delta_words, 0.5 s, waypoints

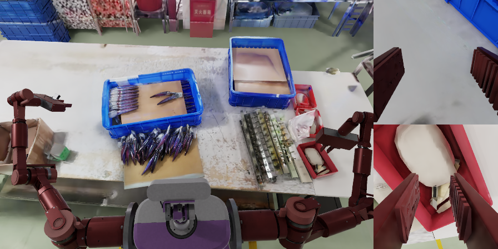R 724 1099 581, 1 100 0, 96 -1 -29, 24. L -731 1010 855, 28 77 58, 89 2 -46, 53. Camera 1221, -2 82 57, 100 2 0

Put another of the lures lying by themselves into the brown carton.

R right 0 close 1 L right 346 down 48 away 114 tipaway 4 cw 15 tipright 1
